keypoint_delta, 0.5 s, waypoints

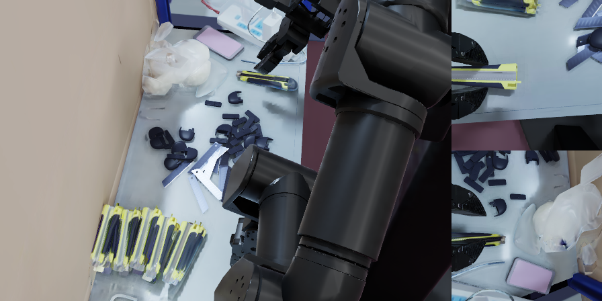R 86 1011 958, -49 87 12, 23 0 97, 33. L 53 1051 452, -2 100 1, 97 2 -22, 31. Camera 1107, 0 82 57, 100 0 0

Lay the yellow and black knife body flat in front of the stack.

R500500500501500505499500496 L519539494489500500518501496
